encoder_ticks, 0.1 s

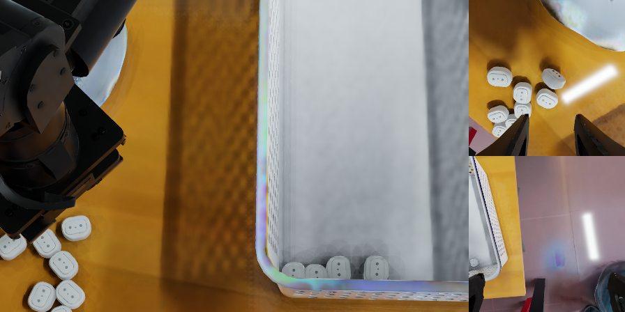R joints -12 75 90 -79 -6 -12, 273 -270 300, 45 1 -89, 2 -100 0, 90. L joints -12 81 45 -54 1 -73, 204 184 61, -1 -1 -100, 88 -48 -1, 33. Camera 25 -6 770, 33 10 -94, 29 -96 0
1906,2898,3069,1146,1978,1909,90,1910,2969,2555,1434,2058,1212,33

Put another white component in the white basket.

1906,2898,3069,1146,1978,1909,90,1927,2935,2532,1416,2055,1543,44
